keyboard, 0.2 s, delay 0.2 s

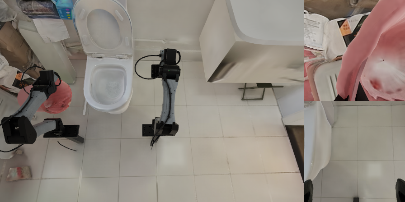R 102 817 518, -5 84 54, 100 3 4, 92. L -646 978 502, -73 54 41, 49 84 -24, 5. Camera 1505, 5 92 38, 100 -5 0

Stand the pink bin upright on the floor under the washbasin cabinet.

R> a20 r1 s13 i4 e1 j2 x8 L> d34 r43 i10 e5 l3 x5
